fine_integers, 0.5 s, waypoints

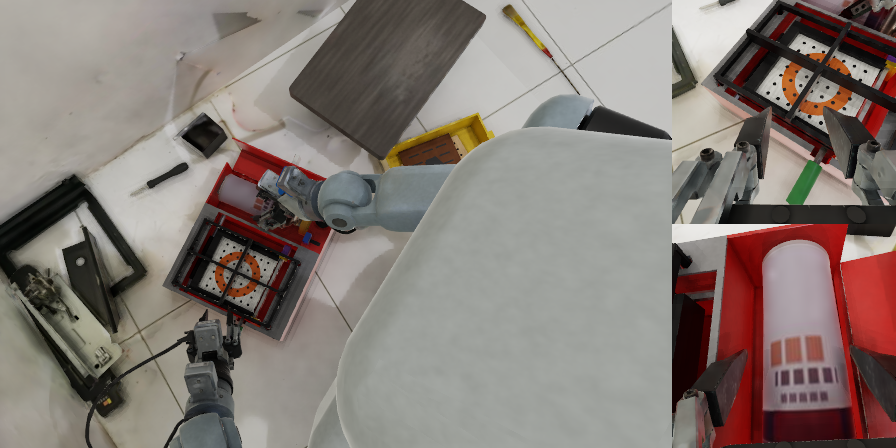R 402 -115 60, 61 17 -77, 13 -99 -11, 79. L 326 122 162, 48 -51 -71, -76 -65 -4, 40. Camera 113 39 1200, 11 -17 -98, -85 -53 0
40217,-11504,6033,-28243,-1312,-9826,7900,32575,12185,16234,24156,-11417,10152,3958

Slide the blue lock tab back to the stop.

33557,-11073,13262,-27361,-2245,-10331,3954,32593,12192,16241,24157,-11420,10139,4038
